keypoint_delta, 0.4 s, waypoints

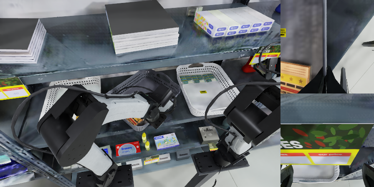R 453 347 444, -13 53 84, 99 -1 16, 98. L 62 608 399, 16 89 43, 71 20 -67, 3. Camera 662, 0 74 67, 100 0 0

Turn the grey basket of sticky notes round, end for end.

R500500500 L545497527470483544469484526
